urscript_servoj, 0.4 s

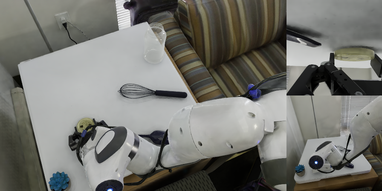R joints 27 79 -1 -56 -81 137 119, 788 263 14, 70 -41 -59, 50 87 0, 65. Camera 428 435 875, 26 -40 -88, -84 -54 0
servoj([0.4723, 1.3808, -0.0135, -0.9761, -1.4203, 2.3940, 2.0778])
rq_move(65)

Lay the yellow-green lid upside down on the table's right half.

servoj([0.3548, 1.2035, 0.0977, -1.1631, -1.2683, 2.4590, 1.8393])
rq_move(182)
